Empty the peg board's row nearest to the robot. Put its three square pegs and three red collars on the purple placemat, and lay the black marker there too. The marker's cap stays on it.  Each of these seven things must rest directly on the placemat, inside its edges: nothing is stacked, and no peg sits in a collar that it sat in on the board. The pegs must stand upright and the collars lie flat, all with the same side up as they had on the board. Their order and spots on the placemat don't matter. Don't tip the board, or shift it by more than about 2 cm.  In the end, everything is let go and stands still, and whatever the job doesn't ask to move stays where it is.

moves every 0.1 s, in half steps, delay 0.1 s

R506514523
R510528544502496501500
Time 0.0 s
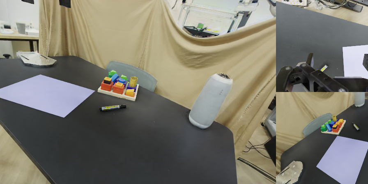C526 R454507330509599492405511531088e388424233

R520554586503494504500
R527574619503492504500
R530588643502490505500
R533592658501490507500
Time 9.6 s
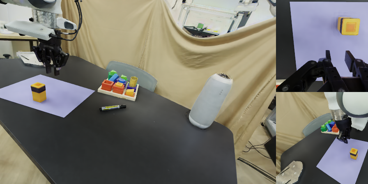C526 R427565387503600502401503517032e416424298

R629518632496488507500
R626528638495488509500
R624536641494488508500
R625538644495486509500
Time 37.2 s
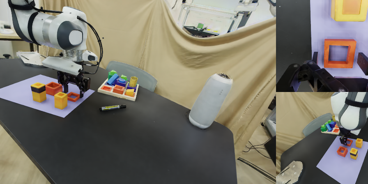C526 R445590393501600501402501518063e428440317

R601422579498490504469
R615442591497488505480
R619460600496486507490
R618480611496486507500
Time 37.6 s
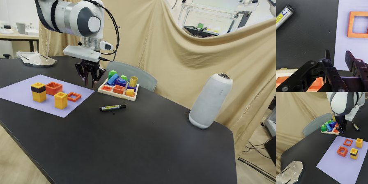C526 R460579403504600501401503516032e431440316

R614494618497486510500
R602510611497486510500
R591520605499486511500
R560536579499490511500
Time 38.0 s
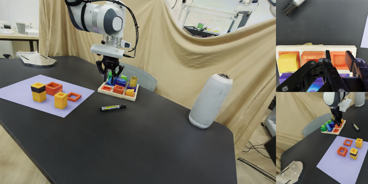C526 R479576416504600500401504511032e438449321

R532548558499492511500
R509538539499494511500
R496520525500494509500
R492502519500494509500
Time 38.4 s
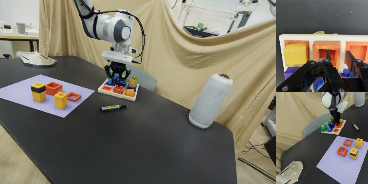C526 R486584423504600500401504509032e442460327

R491488513500494509500
R490486510500494509500
R489486508500494509500
R490492506501496507500
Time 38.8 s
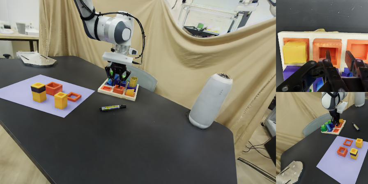C526 R486583425503600499400503508032e443462328

R494496503501498507500
hold
hold
hold
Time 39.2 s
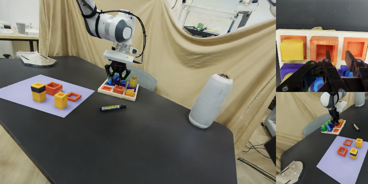C526 R485582425500600500400500507032e443462327

hold
hold
hold
hold
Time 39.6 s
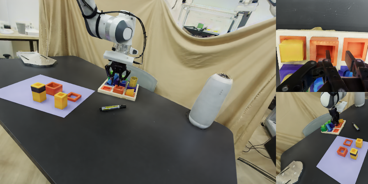C526 R485583425499600500400499506032e444463327

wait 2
R502514505501504498500
R505528512504506497500
R505542512504506497500
R505550512504506497500
R505540507502506496500
R503526504499506497500
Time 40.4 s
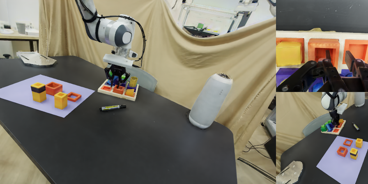C526 R485587425499600499400499507032e444465328

R504512505502506496500
R506502506502506496500
R506500506502506496500
R506500506502506496500
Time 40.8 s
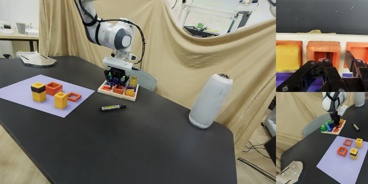C526 R485590425498600499400498507032e445467329

R504500505502506496500
R504502505500506496500
R505502503500504496500
R504502502
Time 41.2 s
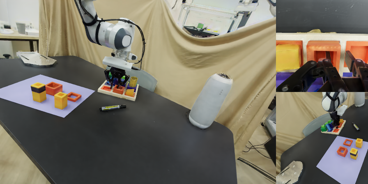C526 R485590425498600499400498509032e445467329

R504502502
hold
hold
hold
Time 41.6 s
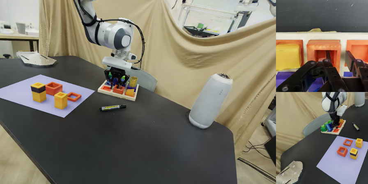C526 R485590426500600500400500510032e444467330

hold
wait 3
R500500500500500500468
R500500500500500500468
R500500500500500500471
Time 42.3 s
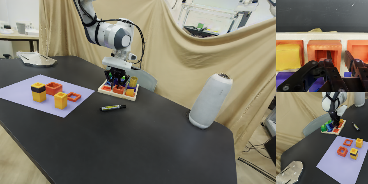C526 R485590426500600500400500510019e444467330

R500500500500500500481
R498478495500500500491
R498454492497500501493
R458440489500500500493
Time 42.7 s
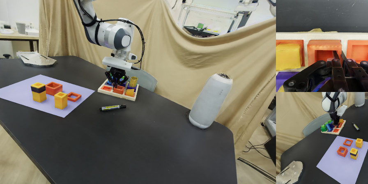C526 R485590426500600500400500510007e443466329

R420430484500502500493
R366444471499504502493
R331462460497504501493
R315480447497506501493
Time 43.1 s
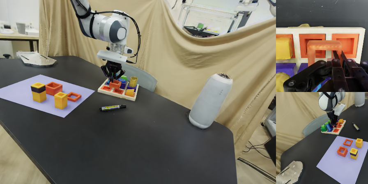C526 R476583428500600501401500511007e439461329

R315492439497506501493
R321496436497506501493
R328496435497506501493
R334500436498506499493
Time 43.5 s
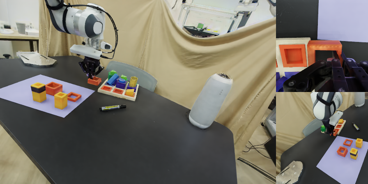C526 R448584425500600500401500513007e429453328

R338502438500506500493
R360510443500506500493
R381516447
R427520459
